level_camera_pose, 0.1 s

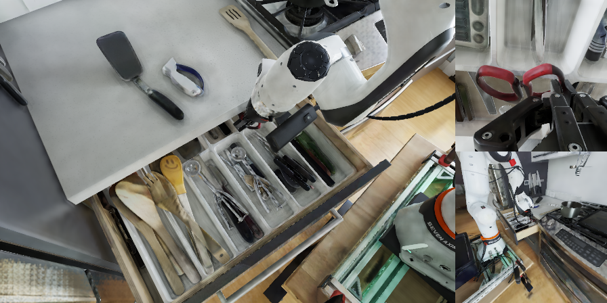R 51 677 433, -25 94 25, -75 -2 -66, 8. Camera 591, 0 89 45, 100 0 0
R513669358475594525425498434008

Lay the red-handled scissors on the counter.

R519662352479595523426500433000
